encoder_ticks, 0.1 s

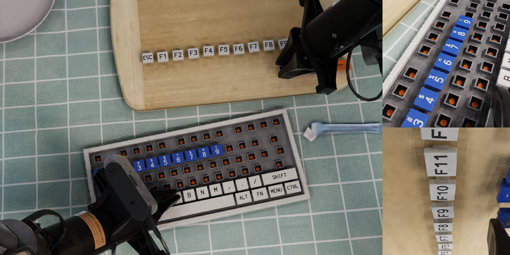R joints 12 124 -82 37 57 74, 385 -127 48, -5 49 -87, -100 -6 3, 14. L joints -42 106 -13 14 -55 1, 200 51 31, 43 -69 -58, -85 -53 0, 0. Camera 12 5 872, 33 1 -94, -3 -100 -3
2188,3463,1112,2470,2692,2894,14,1575,3257,1898,2204,1417,2064,0

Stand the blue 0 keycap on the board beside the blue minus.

2183,3475,1106,2469,2690,2877,0,1572,3259,1899,2200,1437,2060,0
